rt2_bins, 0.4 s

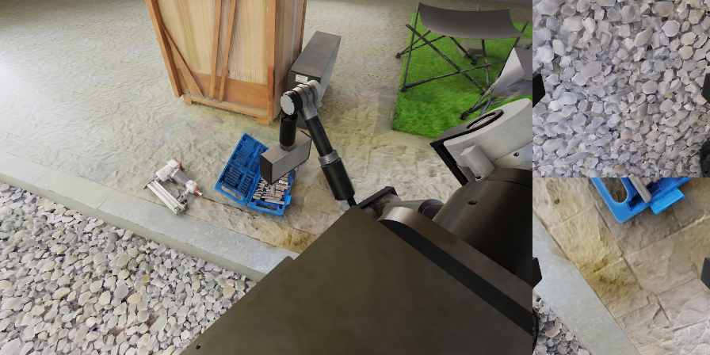R 455 -424 200, 0 -1 -100, -2 -100 1, 82. L 531 415 212, -1 0 -100, -1 -100 0, 82. Base. Head -42 50. Camera 126 -53 822, 48 -43 -77, -67 -74 0

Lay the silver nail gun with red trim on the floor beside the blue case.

0 128 128 128 128 128 128 1 128 128 128 128 128 128 0 144 131 131 128 128
